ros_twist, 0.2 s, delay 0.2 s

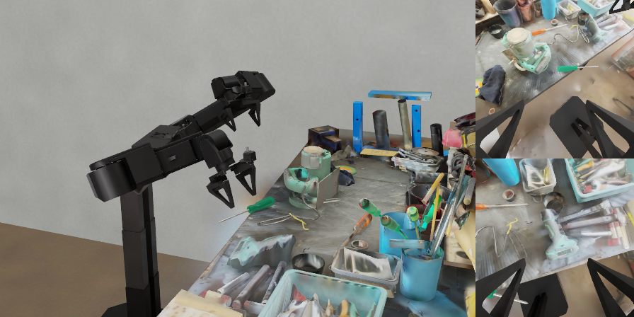R 516 -423 169, 53 -20 -83, -36 -93 0, 99. L 412 39 233, 52 -45 -72, -66 -75 -1, 99. Base. Camera 866 -1795 800, -24 91 -34, 97 26 0

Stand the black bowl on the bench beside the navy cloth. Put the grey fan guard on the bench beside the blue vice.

right_twist: {linear: {x: 0.000, y: 0.000, z: 0.000}, angular: {x: 0.00, y: 0.00, z: 0.00}}
right_gripper: {position: 0.099}
left_twist: {linear: {x: 0.000, y: 0.000, z: 0.000}, angular: {x: 0.00, y: 0.00, z: 0.00}}
left_gripper: {position: 0.099}
cmd_vel: {linear: {x: 0.050, y: 0.003}, angular: {z: 0.00}}
